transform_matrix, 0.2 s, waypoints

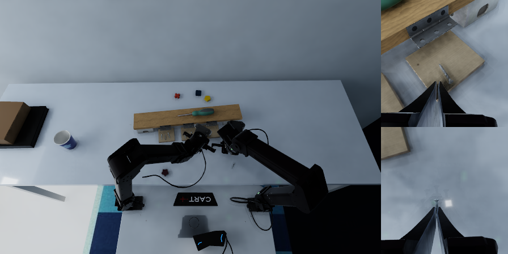R 232 -157 45, 32 3 -95, -11 -99 -7, 3. L 309 -53 21, 68 -44 -59, -55 -83 -2, 3. Camera -145 6 933, 49 1 -87, 1 -100 -1
right matrix: 0.943 -0.109 0.315 0.232 -0.124 -0.992 0.028 -0.157 0.310 -0.065 -0.949 0.045; gripper: 0.003
left matrix: 0.479 -0.554 0.680 0.309 -0.339 -0.832 -0.439 -0.053 0.809 -0.021 -0.587 0.021; gripper: 0.003

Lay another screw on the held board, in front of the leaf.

right matrix: 0.959 -0.076 0.275 0.261 -0.104 -0.990 0.091 -0.151 0.265 -0.116 -0.957 0.046; gripper: 0.001
left gripper: 0.002
